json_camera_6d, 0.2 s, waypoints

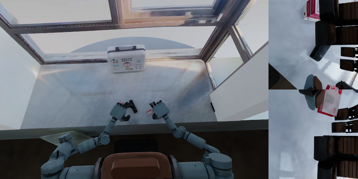R 177 176 1208, 9 32 94, 13 93 -33, 33, tips -69 -74 106, -79 -122 116, -53 -125 110, -14 -82 62, 5 -92 53. L -43 188 1164, 38 36 85, 15 -93 33, 58, tips -74 73 109, -83 141 115, -60 154 113, -12 83 62, 8 92 54. Camera 1244, -2 -44 -90
{"right": {"position": [0.177, 0.176, 1.208], "rotation": [0.988, -0.150, -0.041, 0.128, 0.935, -0.332], "gripper": 0.033, "thumb": [-0.069, -0.074, 0.106], "index": [-0.079, -0.122, 0.116], "middle": [-0.053, -0.125, 0.110], "ring": [-0.014, -0.082, 0.062], "little": [0.005, -0.092, 0.053]}, "left": {"position": [-0.043, 0.188, 1.164], "rotation": [-0.912, -0.006, 0.410, 0.153, -0.933, 0.326], "gripper": 0.058, "thumb": [-0.074, 0.073, 0.109], "index": [-0.083, 0.141, 0.115], "middle": [-0.060, 0.154, 0.113], "ring": [-0.012, 0.083, 0.062], "little": [0.008, 0.092, 0.054]}}

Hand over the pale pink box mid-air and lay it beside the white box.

{"right": {"position": [0.145, 0.182, 1.197], "rotation": [0.998, -0.027, -0.061, 0.004, 0.935, -0.354], "gripper": 0.031, "thumb": [-0.069, -0.074, 0.106], "index": [-0.079, -0.123, 0.116], "middle": [-0.053, -0.125, 0.110], "ring": [-0.014, -0.082, 0.062], "little": [0.005, -0.092, 0.053]}, "left": {"position": [-0.041, 0.192, 1.166], "rotation": [-0.910, -0.002, 0.414, 0.155, -0.930, 0.334], "gripper": 0.058, "thumb": [-0.075, 0.072, 0.109], "index": [-0.083, 0.141, 0.115], "middle": [-0.060, 0.154, 0.113], "ring": [-0.012, 0.083, 0.062], "little": [0.008, 0.092, 0.054]}}
